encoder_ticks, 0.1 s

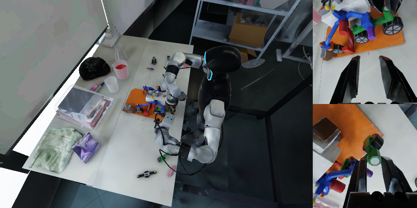R joints -114 -15 90 12 -1 -46 71, 199 67 109, 1 2 -100, -65 76 1, 18. L joints -15 79 -13 -7 -30 -19 -66, 244 147 116, 16 -77 -61, -88 16 -44, 25. Camera 200 532 902, 9 -53 -85, -99 -16 0
751,1873,3070,2186,2037,1526,2851,18,1873,2946,1899,1965,1701,1828,1295,25

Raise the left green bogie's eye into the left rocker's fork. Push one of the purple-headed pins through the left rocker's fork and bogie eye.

751,1873,3070,2186,2037,1526,2851,0,1996,2963,2054,1923,1837,1706,1348,26
